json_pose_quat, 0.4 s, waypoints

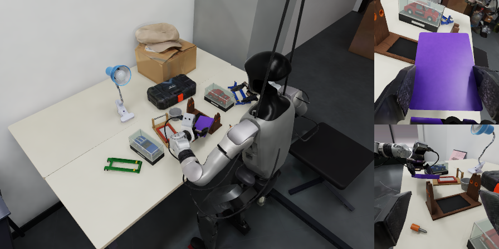R 235 -168 141, 30 95 3, 95 -30 -1, 82. L 247 70 89, 13 -95 -29, -95 -20 25, 66. Camera -321 718 961, 50 -50 -71, -70 -71 0
{"right": {"position": [0.235, -0.168, 0.141], "rotation": [0.427, -0.562, -0.410, -0.578], "gripper": 0.082}, "left": {"position": [0.247, 0.070, 0.089], "rotation": [0.449, 0.667, -0.446, 0.393], "gripper": 0.066}}

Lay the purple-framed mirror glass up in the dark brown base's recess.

{"right": {"position": [0.268, -0.161, 0.161], "rotation": [0.472, -0.457, -0.351, -0.667]}, "left": {"position": [0.270, 0.058, 0.124], "rotation": [0.579, 0.631, -0.325, 0.400], "gripper": 0.024}}
